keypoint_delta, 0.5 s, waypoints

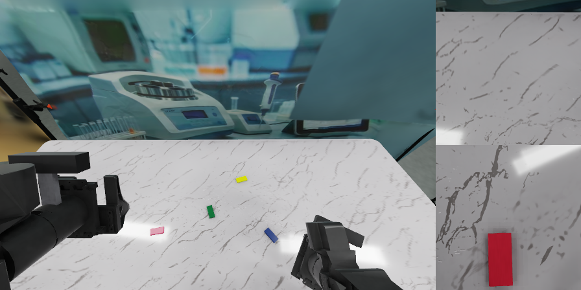R 227 573 73, 25 90 34, 85 -4 -52, 45. L -235 365 163, 0 61 79, 100 0 -1, 73. Camera 619, -1 72 69, 100 1 0

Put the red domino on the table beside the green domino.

R525518545491494513500499511
